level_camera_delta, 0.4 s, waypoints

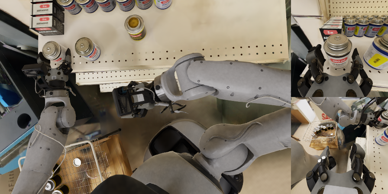R -152 587 5, -86 42 -28, -28 8 96, 67. L -423 672 207, -9 3 100, 100 0 9, 88. Camera 715, -13 99 5, 99 13 0

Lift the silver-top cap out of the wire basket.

R500500500500500500501 L501501500499500499508
